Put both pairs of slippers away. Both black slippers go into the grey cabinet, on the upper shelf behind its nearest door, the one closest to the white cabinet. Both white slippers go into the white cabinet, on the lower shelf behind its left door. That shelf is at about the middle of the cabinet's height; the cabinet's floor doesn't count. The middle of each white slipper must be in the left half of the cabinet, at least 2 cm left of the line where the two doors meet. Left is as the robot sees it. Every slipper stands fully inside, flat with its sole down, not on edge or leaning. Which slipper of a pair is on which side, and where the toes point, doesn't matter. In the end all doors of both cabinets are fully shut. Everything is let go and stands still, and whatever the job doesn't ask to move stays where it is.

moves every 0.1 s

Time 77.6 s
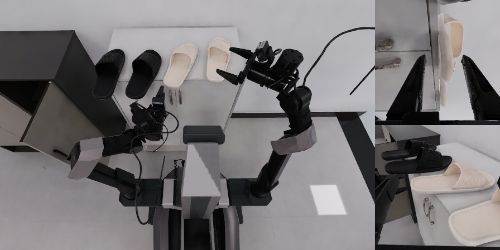C563 R533612367412495547547499588106 L480649364512500599500400500040

hold
hold
L506499508500497500500
L512499515500494500500
L517501520500492500500
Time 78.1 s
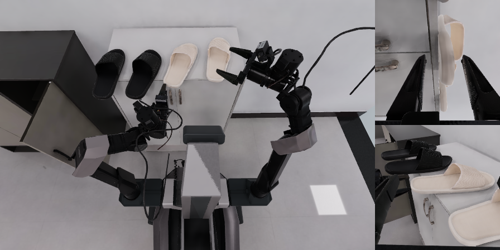C563 R533612367412495547547499588106 L482649367509499600500400499040

L517501520500492500500
L510500512500495500500
L509499510500496500500
L508498511500495500500
L507497511500495499500
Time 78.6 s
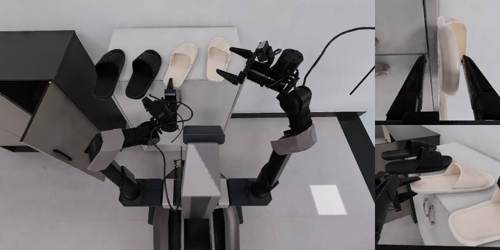C563 R533612367412495547547499588106 L488649374499499600500400499040

L507501509499497500500
L502500504500498500461
L499499501500499500461
L499500500500499500475
L499501500499499501488
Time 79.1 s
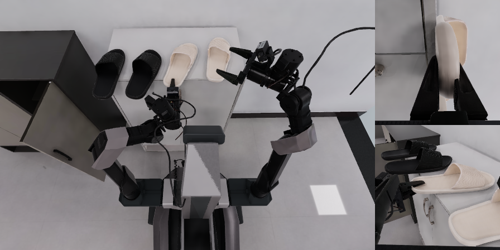C563 R533612367412495547547499588106 L489648376497499600499400499011

L499501500499499500489
L499501500499499500490
L500502500499499501490
L500494498
L500486496
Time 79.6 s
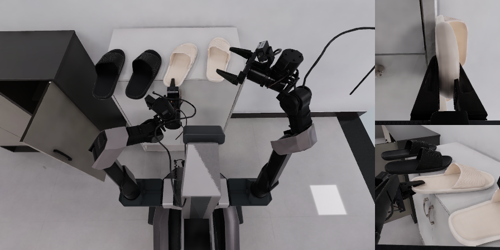C563 R533612367412495547547499588106 L489648376496500600501400500011

L499487497
L499492498
L499497499
L500497499
L499497499
L499497499
L499497499
L499497499
L499497499
L499497499
L499497499
L499497499
L499497499
L499497499
L499498499
L499498500
L499498500
L494484497501502500490
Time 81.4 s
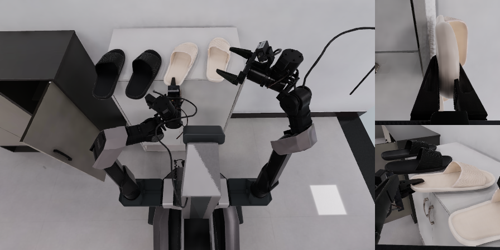C563 R533612367412495547547499588106 L490646375496501600502400501011

L490470495501504500490
L477456492502506499490
L466451491502507498490
L460461492502505498490
L459472493502503498490
